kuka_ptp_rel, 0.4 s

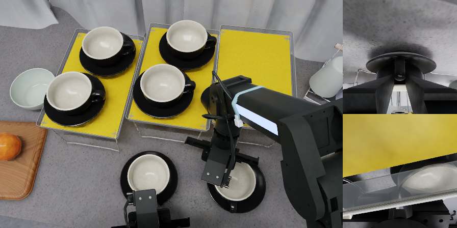R joints 19 137 92 -65 -12 -141, 315 -110 69, -41 10 -91, -37 -92 7, 4. L joints -59 113 30 20 -45 -55, 241 52 62, 74 6 -67, -9 100 0, 17. Camera 149 -9 752, 43 1 -90, -2 -100 -2

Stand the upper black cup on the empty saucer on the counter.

R: PTP_REL {A1 -0.15, A2 -0.18, A3 -0.43, A4 0.33, A5 -0.12, A6 -0.40}
R: GRIP(0.0)
L: PTP_REL {A1 0.01, A2 -0.21, A3 0.03, A4 -0.23, A5 0.01, A6 0.02}
L: GRIP(0.0)
